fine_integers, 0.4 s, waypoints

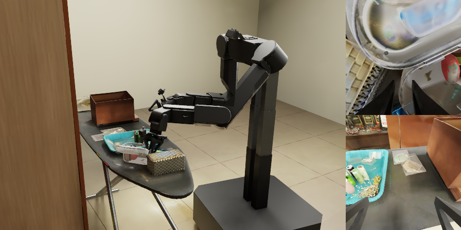R 449 -239 107, 93 -2 -36, -3 -100 -2, 99. L 584 160 60, 32 19 -93, 51 -86 0, 25. Camera 1033 1686 823, -32 -88 -34, -94 34 0
44865,-23878,10701,25878,-544,17798,9910,58429,16012,6011,-28869,-7863,-5552,2547

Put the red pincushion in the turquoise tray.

44864,-23877,10701,25878,-544,17798,9907,59386,15719,10107,-29349,-5301,-6245,2642
